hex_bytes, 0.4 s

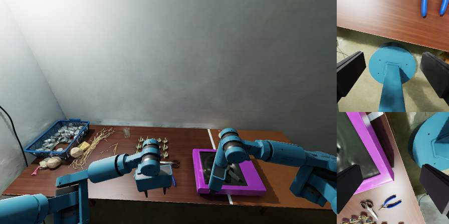R 206 636 365, 0 100 1, -41 1 -91, 72. L -57 665 344, 0 100 1, 99 0 17, 72. Base. Camera 776, 0 56 83, 100 0 0

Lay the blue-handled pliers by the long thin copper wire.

8008008008008008000008008008008008008000008D6777805
